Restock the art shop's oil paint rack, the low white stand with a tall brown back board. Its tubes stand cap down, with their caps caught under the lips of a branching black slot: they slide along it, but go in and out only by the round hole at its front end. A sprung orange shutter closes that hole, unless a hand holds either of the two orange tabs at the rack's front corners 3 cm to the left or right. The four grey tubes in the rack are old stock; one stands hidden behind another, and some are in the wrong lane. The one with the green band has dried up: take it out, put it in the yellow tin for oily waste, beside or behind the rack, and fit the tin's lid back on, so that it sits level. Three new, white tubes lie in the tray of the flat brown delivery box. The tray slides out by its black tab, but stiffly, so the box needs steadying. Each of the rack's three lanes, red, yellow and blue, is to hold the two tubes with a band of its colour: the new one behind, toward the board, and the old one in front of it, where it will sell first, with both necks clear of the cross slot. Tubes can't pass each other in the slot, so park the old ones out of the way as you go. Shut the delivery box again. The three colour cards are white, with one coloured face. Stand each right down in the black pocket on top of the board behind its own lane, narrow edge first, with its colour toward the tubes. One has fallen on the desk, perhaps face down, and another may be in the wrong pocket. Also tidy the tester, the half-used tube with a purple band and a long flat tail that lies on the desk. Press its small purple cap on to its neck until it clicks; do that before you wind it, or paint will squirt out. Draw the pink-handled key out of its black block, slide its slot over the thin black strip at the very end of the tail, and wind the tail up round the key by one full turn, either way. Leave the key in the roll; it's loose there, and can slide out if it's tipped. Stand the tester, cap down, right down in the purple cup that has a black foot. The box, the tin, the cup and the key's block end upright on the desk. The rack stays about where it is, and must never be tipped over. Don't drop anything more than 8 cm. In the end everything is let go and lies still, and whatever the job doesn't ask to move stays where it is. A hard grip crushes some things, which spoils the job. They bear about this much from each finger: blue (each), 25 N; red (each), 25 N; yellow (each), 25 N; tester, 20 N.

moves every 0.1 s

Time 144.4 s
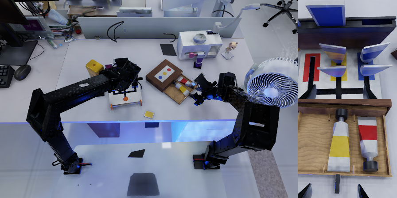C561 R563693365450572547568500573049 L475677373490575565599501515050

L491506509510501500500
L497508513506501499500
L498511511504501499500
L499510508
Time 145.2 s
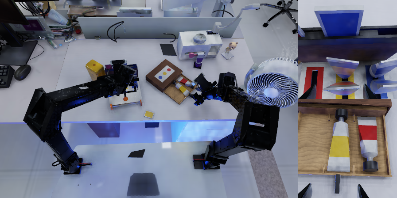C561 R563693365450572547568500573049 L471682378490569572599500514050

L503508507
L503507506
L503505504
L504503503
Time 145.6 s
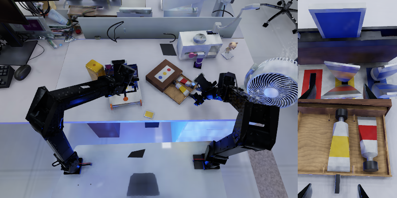C561 R563693365450572547568500573049 L471683380490569571599500514050

L504502502
L503502501
L503502501
L503502501
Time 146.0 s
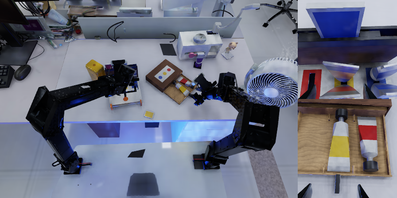C561 R563693365450572547568500573049 L471684380490569571599500514050

L502501501
hold
hold
hold
L501500501500500500492
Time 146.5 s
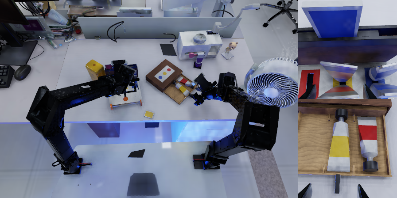C561 R563693365450572547568500573049 L472684380491569571599499513048

L501500501500500500492
L500500500500500500484
L500500500500500500484
L500500500500500500484
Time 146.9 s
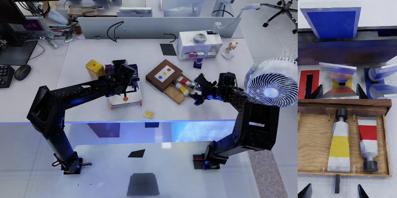C561 R563693365450572547568500573049 L472684380491569571599499513035

L500500500500500500484
L500500500500500500492
L500500500500500500492
L501500492500499500492
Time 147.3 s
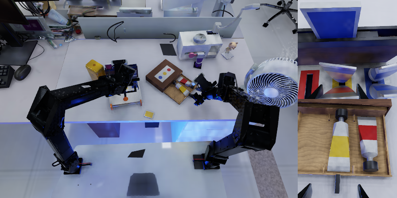C561 R563693365450572547568500573049 L472684380491569571599499513035

L502499485500498500490
L501499479500497500490
L500499478500496500490
L500498480500496500490
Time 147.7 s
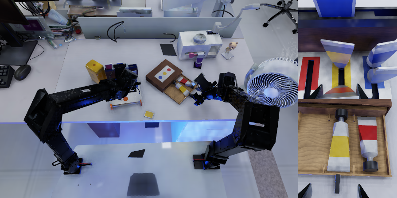C561 R563693365450572547568500573049 L473684373490570571599499515035

L500498482500496500490
L499498487500497500490
L497498493
L496499497
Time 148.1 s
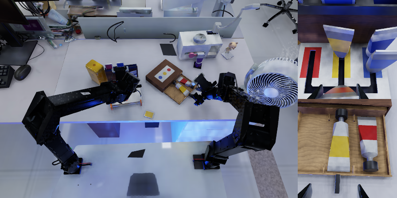C561 R563693365450572547568500573049 L474684369489570570599499517035

L501499499
L505498501
L507498502
L508499501
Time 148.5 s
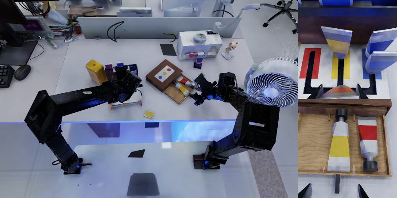C561 R563693365450572547568500573049 L475683370487570570598500518035

L509499500
L511499500
L510500500
L506499499
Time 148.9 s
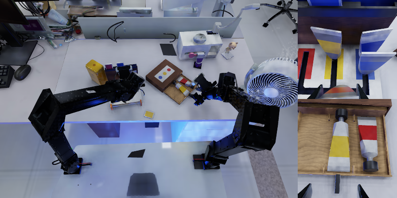C561 R563693365450572547568500573049 L478683371487570571598500518035

L502499499
hold
hold
L508499501
L515499502
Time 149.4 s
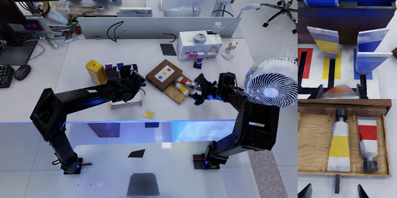C561 R563693365450572547568500573049 L480683371487570570598500518035

L511499501
L508499502
L509499502
L510499502
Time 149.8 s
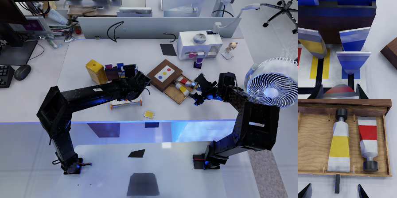C561 R563693365450572547568500573049 L484683372488570570598499517035

L504499502
L503499502
L503499502
L505499502
